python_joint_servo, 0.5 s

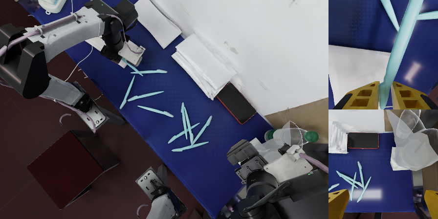R joints -13 77 98 -83 -5 -11, 276 -279 305, 48 -1 -88, -2 -100 0, 94. L joints 8 88 57 -63 1 77, 232 267 63, -7 -1 -100, -92 -38 7, 13. Camera 146 -80 812, 10 10 -99, 74 -67 0
right.servo_j([-0.235, 1.341, 1.712, -1.452, -0.093, -0.187])
right.gripper.move(0.094)
left.servo_j([0.148, 1.528, 0.989, -1.100, 0.009, 1.337])
left.gripper.move(0.013)

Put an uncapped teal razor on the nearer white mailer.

left.servo_j([0.442, 1.581, 1.028, -1.038, 0.006, 1.020])
left.gripper.move(0.000)
